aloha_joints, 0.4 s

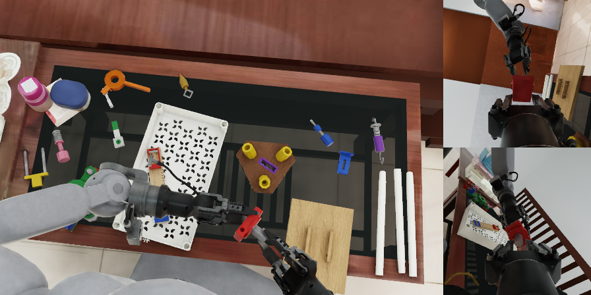R joints -76 33 -17 103 -38 27 18, 255 -33 210, 42 89 -19, 61 -12 79, 27. L joints 67 -45 15 -89 73 -35 -36, 283 7 203, 28 -96 -4, -19 -1 -98, 44. Camera 120 -5 1193, 26 12 -96, 43 -90 0
[1.168, -0.785, 0.267, -1.551, 1.271, -0.616, -0.632, 0.51, -1.332, 0.579, -0.291, 1.796, -0.669, 0.469, 0.312, 0.31]

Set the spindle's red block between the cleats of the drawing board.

[1.168, -0.785, 0.267, -1.551, 1.271, -0.616, -0.632, 0.00, -1.305, 0.577, -0.325, 1.794, -0.664, 0.458, 0.318, 0.32]
